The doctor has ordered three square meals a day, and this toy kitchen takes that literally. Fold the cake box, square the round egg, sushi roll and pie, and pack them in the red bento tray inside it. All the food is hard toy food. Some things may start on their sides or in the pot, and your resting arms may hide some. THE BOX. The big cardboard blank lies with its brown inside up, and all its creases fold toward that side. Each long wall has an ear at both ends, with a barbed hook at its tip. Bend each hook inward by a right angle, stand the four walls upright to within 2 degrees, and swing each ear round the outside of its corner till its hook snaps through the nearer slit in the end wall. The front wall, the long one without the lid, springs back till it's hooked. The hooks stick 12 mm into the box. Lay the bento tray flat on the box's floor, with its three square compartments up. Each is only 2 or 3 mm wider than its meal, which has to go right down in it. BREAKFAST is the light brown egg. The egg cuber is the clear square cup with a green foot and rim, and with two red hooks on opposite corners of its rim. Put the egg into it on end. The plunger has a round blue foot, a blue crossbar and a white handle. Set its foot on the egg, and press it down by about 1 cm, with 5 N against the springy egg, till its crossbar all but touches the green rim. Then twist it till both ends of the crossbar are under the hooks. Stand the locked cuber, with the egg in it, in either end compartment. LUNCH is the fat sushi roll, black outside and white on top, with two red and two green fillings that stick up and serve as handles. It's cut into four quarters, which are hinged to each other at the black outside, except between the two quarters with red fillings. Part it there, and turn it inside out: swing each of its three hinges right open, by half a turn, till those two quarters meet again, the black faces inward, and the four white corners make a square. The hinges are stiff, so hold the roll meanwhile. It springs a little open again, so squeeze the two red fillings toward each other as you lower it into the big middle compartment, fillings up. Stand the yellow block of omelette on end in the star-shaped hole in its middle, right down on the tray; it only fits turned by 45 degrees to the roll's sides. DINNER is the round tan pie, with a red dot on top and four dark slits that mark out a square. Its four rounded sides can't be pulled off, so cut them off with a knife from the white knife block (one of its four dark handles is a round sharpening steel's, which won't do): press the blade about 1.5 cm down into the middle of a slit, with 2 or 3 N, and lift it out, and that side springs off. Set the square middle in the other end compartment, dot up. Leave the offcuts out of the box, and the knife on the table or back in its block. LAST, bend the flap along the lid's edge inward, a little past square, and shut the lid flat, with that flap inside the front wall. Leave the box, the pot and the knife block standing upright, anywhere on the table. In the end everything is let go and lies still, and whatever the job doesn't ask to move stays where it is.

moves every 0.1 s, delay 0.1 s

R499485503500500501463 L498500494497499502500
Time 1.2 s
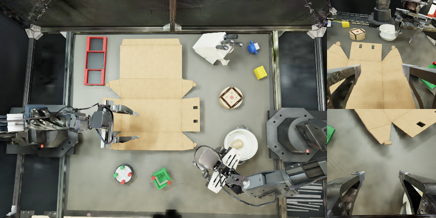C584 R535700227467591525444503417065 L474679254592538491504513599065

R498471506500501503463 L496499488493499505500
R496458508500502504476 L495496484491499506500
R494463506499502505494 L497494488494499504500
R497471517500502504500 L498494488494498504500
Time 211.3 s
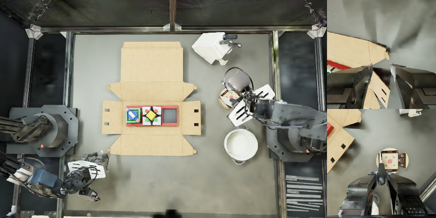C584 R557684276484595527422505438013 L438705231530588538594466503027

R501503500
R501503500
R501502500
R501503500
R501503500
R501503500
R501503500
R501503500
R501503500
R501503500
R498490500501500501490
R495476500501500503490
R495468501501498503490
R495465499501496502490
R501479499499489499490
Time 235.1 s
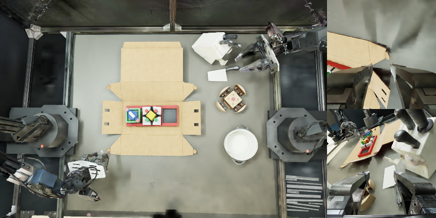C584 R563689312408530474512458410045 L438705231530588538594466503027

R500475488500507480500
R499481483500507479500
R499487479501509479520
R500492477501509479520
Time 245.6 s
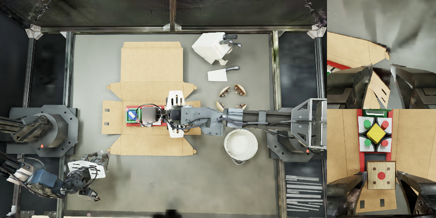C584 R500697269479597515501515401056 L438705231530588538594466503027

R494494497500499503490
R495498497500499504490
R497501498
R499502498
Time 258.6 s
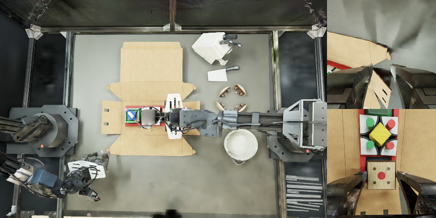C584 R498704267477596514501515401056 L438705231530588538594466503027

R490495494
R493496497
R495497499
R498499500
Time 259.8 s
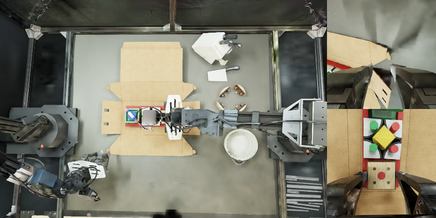C584 R497706266469595507501508400056 L438705231530588538594466503027

R500499503494501506490
R501500503495501504490
R501501503496501504490
R501500503497500503490
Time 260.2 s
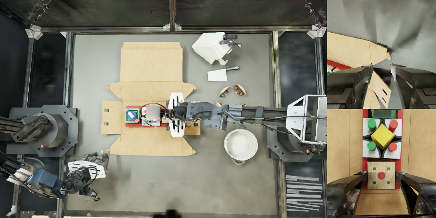C584 R497708266464593501500502400056 L438705231530588538594466503027

R502500503
R501500503
R501499502
R501499502
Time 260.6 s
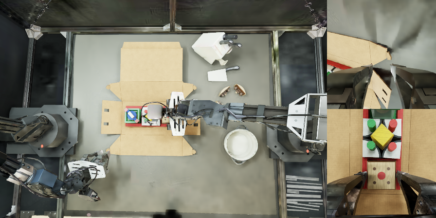C584 R497708266463593500500500400056 L438705231530588538594466503027

R501500503
R501499502
R501500502
hold
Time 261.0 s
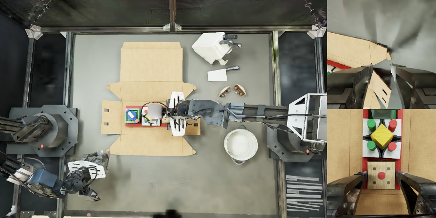C584 R498708266463593500500500400056 L438705231530588538594466503027

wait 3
R500500501500500500514
R500499501500500500510
R500500501500501500507
hold
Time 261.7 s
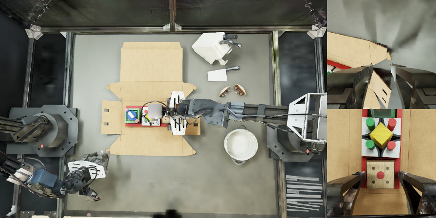C584 R498708267463593500500500400064 L438705231530588538594466503027

hold
hold
R499499499
R499498499
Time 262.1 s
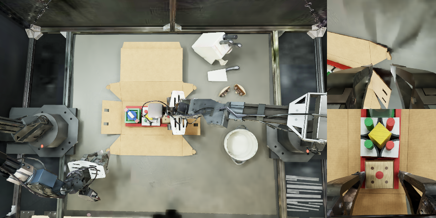C584 R498708267463593500500500400064 L438705231530588538594466503027

hold
hold
R500498498
R499498498
R499498499
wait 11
R496483501501500502500
R493468502501500503500
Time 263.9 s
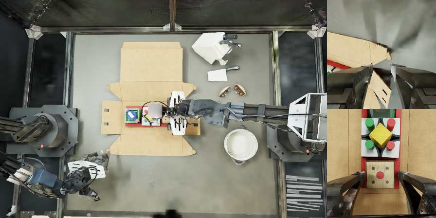C584 R498707267463593500499500400064 L438705231530588538594466503027

R495463499503497503500
R498466496504494502500
R507484489508489500500
R512497485511485498500
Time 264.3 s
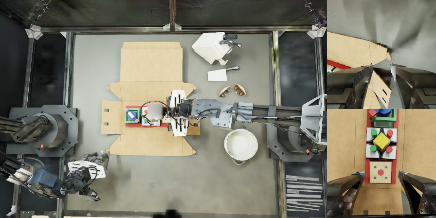C584 R498696266460592503505505400064 L438705231530588538594466503027

R515504482513482497500
R515506482514481497500
R514505483514481497464
R513504483514481497464
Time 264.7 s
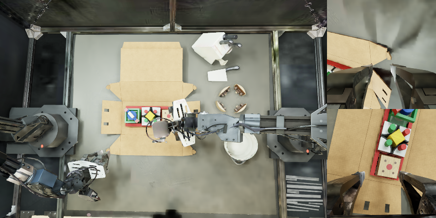C584 R503697259462592509527520406052 L438705231530588538594466503027

R513505483514481497476
R512504483514481496494
R513505484514481495500
R514505484514481495500
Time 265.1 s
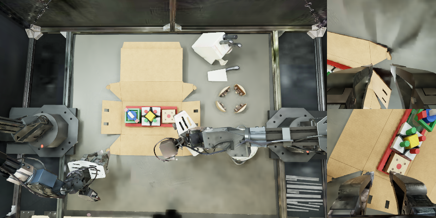C584 R507698252463591515548533419028 L438705231530588538594466503027

R515506484514482495500
R514505484514482494500
R514506485514482494500
R514506485514482493500
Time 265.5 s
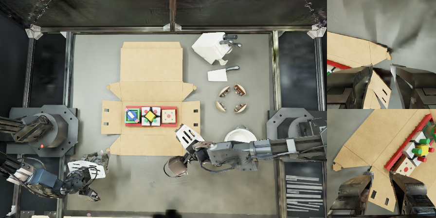C584 R511699245463590522566542437028 L438705231530588538594466503027

R515509485514482492500
R516512485514482491500
R515511485514482491500
R515512485514482490500
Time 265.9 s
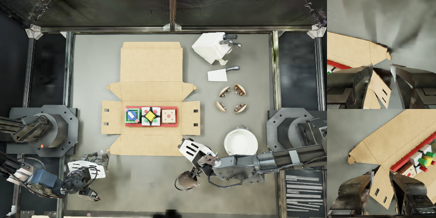C584 R516700239464589528580545460028 L438705231530588538594466503027

R515511486514483490500
R513511489512486491500
R511510492510488492500
R508510497507493494500
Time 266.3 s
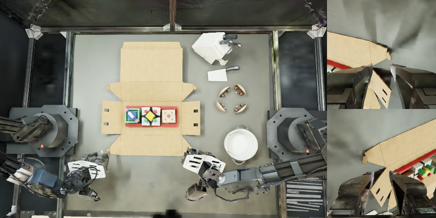C584 R519701233465588532589542481028 L438705231530588538594466503027

R507510499506494495500
R507510499506494495500
R508509498507494494500
R507509497507494494500
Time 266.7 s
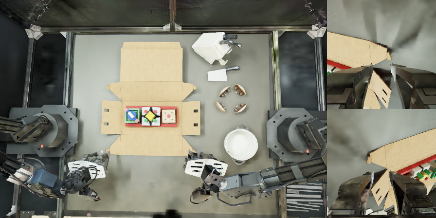C584 R521701231466587534591540489028 L438705231530588538594466503027

R507509497506494495500
R506508497506494495500
R505508499505496496500
R504508502504498496500
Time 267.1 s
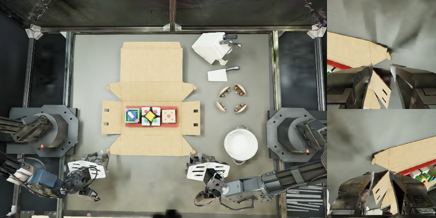C584 R522702229466587536593538496028 L438705231530588538594466503027

R502507504503500497500
R502507504502500497500
R501507503502500498500
R501507503502500498500
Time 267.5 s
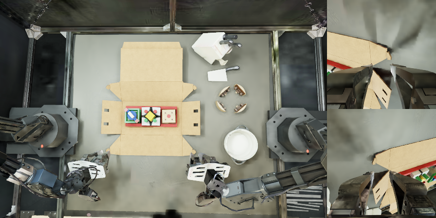C584 R523702229467587537593537497028 L438705231530588538594466503027

R501505502
R501503502
hold
hold
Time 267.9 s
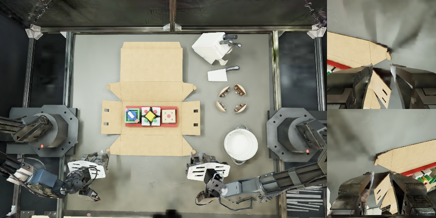C584 R523704230468587538593535498028 L438705231530588538594466503027

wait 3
R500507501 L501506501
R500512503 L500512502
R500513503 L500513503
R500512503 L500513504
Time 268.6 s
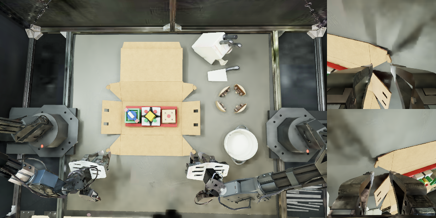C584 R523706229467587538593536498028 L439708230531588537594466503027

R501511504 L500512505
R500510504 L499511505
R501507504 L499507504
R501507503 L499507505
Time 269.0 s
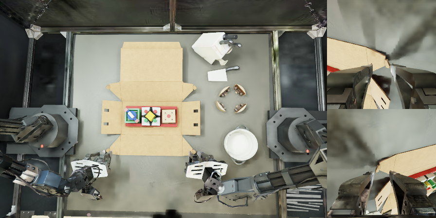C584 R522709230467587538593536498028 L439711230531588537594465503027

R500507502 L499508505
R500508503 L499509505
R499506503 L499508505
R500504502 L499505505
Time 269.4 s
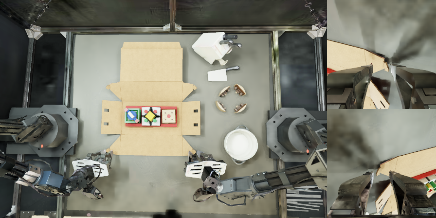C584 R522711230468587538593536498028 L439713231531588537594465502027

R501502502 L499503505
R501501502500500500472 L498503505501499501473
R501501502500500500472 L498502504501499501473
R501501502500501500485 L498502504501499501485
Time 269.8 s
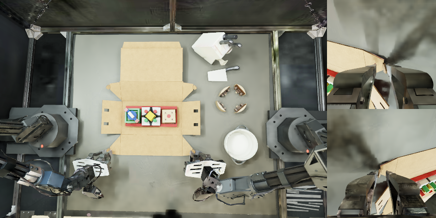C584 R522712230468587538594535498002 L439713231531588537594466503003

L499502503
L500501503
L500501503
R500501502 L500500502
L500500502
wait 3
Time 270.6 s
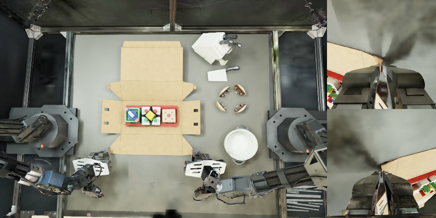C584 R522712231468587538593535498002 L439714232530588537594466503003

hold
R497497494499499492498 L502498493499500507498
R493494487497499485498 L504496486498500515498
R493493480495499480498 L505495479495500519498
R493492476494499480498 L505494475493500520498
R494492472491499480498 L505493471491500519498
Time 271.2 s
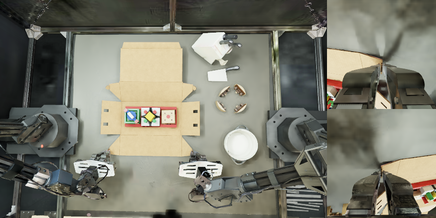C584 R521711228488593536599513498002 L438713229509593537599489502003

R495491470490499481498 L505492468489501518498
R494489468488498482498 L505490466487502517498
R495488466486497483498 L505490465486502516498
R495487464484496484498 L505488463484503514498
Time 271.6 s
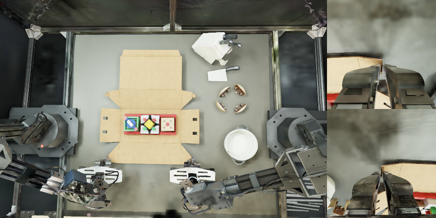C584 R520710220511596525599489499002 L438711221486595526599514500002

R495486462482496486498 L505487461482503513499
R495485463480495489498 L505484461479504509499
R495484465478495491498 L506480463477503506499
R497482473476496495498 L504482472477502503499
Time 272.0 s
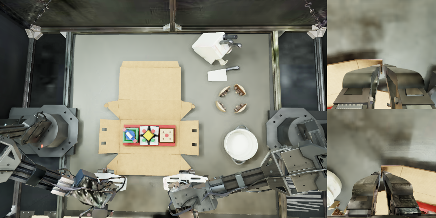C584 R519707210526596506596473507002 L437708211471595507595530492002

R499479478475497498498 L501483479476502501499
R499479486475498501498 L502483488476501499499
R499477492474499502498 L502484495476501498499
R499477498474499503498 L502485500476500498499
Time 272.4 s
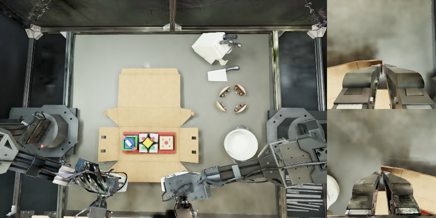C584 R519704208530594482595473517002 L437704208467593483594530482002

R500479500474500503498 L502485502476500497499
R500479500475500503498 L502487503476499497499
R499480501475500503498 L502487504476499497499
R500484502476499502498 L503490504478499498499
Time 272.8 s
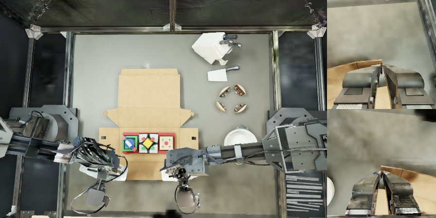C584 R519701211529585457595479523002 L437702211467585458594524475002

R500487501479500502498 L502493504481500499499
R500489500483500501498 L501495502484500500499
R500492497488499501498 L501497499490500500499
R500493497489499501498 L501498499491500500499
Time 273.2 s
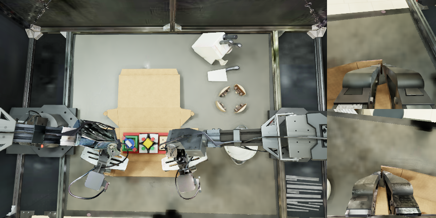C584 R519700214529576442595484526002 L438700214467575443594519471002

R500494497488500501498 L501498500490500499499
R500494498486499500498 L501498502489500499499
R500494499486499500498 L501497502488500499499
R501494498489499500498 L501498500492500499499
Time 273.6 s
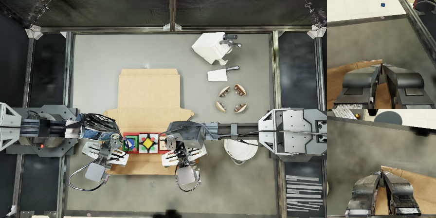C584 R519699215529569433595487528002 L438700215467568434594516469002

R501495496494500500498 L501499498496500499499
R500495495496500501498 L501499496
R501495495497499501498 L501499496
R501495495 L501499496
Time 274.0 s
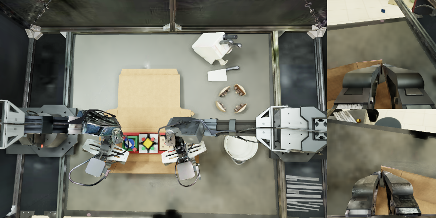C584 R519699215529566431595488529002 L438699216467566432594515469002

R501495495 L501500496
R500495496 L501499496
R500496496 L501499497
R500496497 L500499498
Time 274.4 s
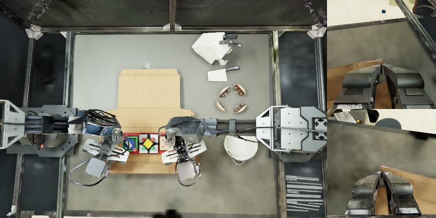C584 R519699215529566430595489529002 L438699215467565432594515469002

R499497498
R499497498
R499498498
hold
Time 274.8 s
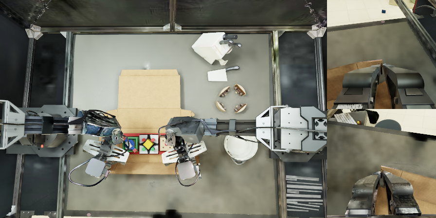C584 R519699215529565430595489529002 L438699215467565432594514469002

R499498499
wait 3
R499498499
hold
R499497499498504502498 L501498500497496498499
R499495499495508504498 L502496500495492495499
R500498501494511504498 L501499501494489495499
R500500503493512504498 L500502502493488497499
R500501503495509502498 L500503502495491499499
